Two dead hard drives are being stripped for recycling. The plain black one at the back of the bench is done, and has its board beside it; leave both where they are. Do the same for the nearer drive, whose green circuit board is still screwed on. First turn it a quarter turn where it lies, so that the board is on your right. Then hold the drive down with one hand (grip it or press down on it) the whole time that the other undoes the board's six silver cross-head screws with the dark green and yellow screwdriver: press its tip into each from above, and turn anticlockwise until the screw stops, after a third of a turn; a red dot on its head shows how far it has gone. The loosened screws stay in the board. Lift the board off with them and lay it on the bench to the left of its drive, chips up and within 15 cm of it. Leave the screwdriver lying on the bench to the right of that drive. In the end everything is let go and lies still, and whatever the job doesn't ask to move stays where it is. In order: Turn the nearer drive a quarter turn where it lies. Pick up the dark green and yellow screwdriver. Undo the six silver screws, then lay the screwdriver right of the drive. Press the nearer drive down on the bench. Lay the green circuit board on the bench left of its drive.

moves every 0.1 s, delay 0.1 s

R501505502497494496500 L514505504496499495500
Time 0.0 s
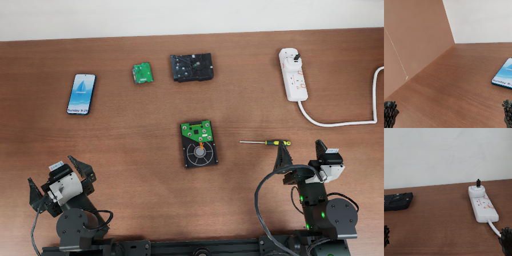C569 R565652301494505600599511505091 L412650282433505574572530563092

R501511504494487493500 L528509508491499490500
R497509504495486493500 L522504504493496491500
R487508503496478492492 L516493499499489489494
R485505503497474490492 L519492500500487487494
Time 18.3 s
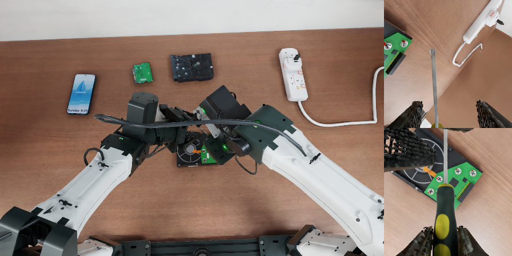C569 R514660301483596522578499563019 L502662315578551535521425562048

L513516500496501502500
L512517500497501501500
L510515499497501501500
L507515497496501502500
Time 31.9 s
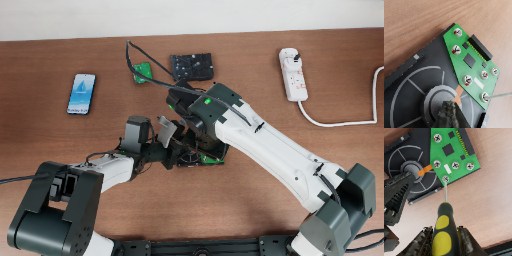C569 R507663297500600499591500458019 L494689306581555523554449433000

R502489501504500502490 L486527494492494510500
R501494501 L487527494492494510500
L486527494492494510500
L486527494492494510500
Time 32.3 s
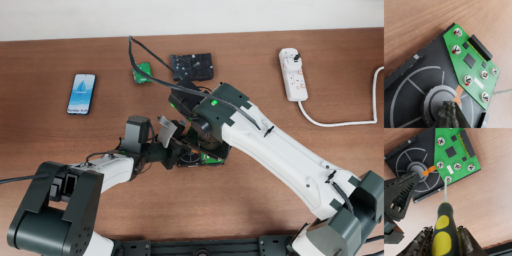C569 R507660297497600503591504458019 L494689306581555523554449433000

L487527494492494510500
L486527494492494510500
L486527494492494510500
R499504499498500499490 L487527494492494510500
R498506498497500499490 L487527494492494510500
R498510499496500498490 L486527494492494510500
R498514499495500497490 L486527494492494510500
R498517499495500496490 L487527494492494510500
R498520499494500496490 L487527494492494510500
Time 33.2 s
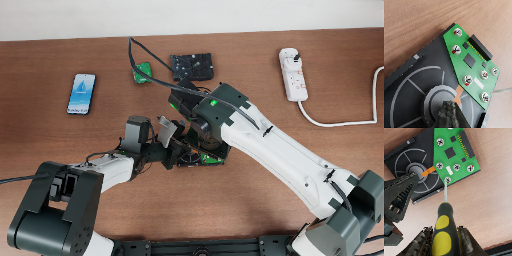C569 R507661297498600502591502458019 L494689306581555523554448433000

R498520499494500496490 L486527494492494510500
R498520499494500495490 L486527494492494510500
R498522498494520495490 L486527494492494510500
R498523499494540494490 L487527494492494510500
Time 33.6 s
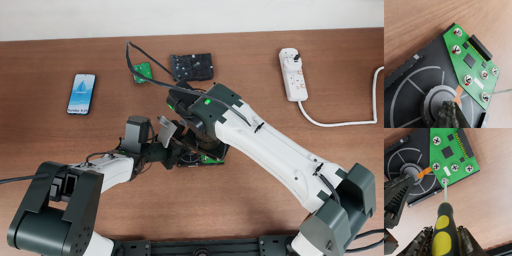C569 R507664297501600500590499456019 L494689306581555523554448433000

R501528497494556492490 L486527494492494510500
R504532494493565490490 L486527494492494510500
R505531494493549490490 L487527494492494510500
R505531494493532491490 L486527494492494510500
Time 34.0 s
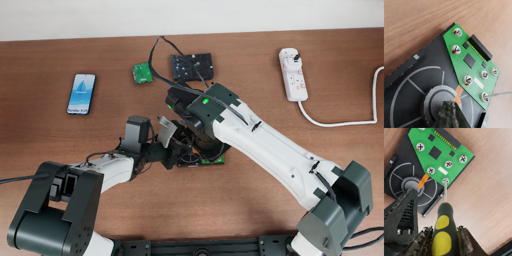C569 R506665297500600498561499421019 L494689306581555523554448433000

R506531494492517491490 L486527494492494510500
R506531494492509491490 L486527494492494510500
R506531494492505491490 L486527494492494510500
R506531494491504491490 L486527494492494510500
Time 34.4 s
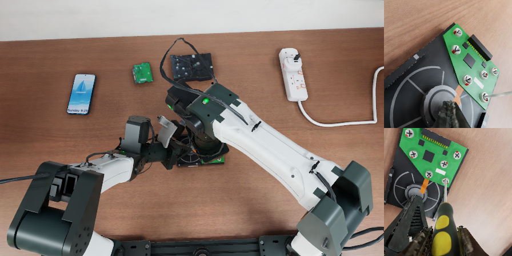C569 R506665297500600498545499411019 L494689306581555523554448433000

R506531494491503491490 L486527494492494510500
R506531494492503491490 L486527494492494510500
R506531494491477492490 L486527494492494510500
R507531494490452493490 L486527494492494510500
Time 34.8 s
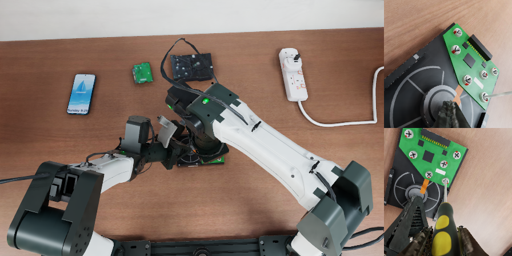C569 R506665297500600498546499411019 L494689306581555523554448433000

R507531494489431494490 L486527494492494510500
R506531494489420494490 L486527494492494510500
R506531495489414495490 L486527494492494510500
R506531495489412495490 L486527494492494510500
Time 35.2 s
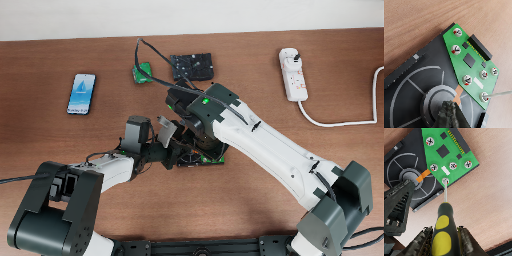C569 R507665297501600498588498453019 L494689306581555523554448434000

R505531495488410495490 L486527494492494510500
R505531495488410495490 L486527494492494510500
R504531495488410495490 L486527494492494510500
R504531494488409495490 L486527494492494510500
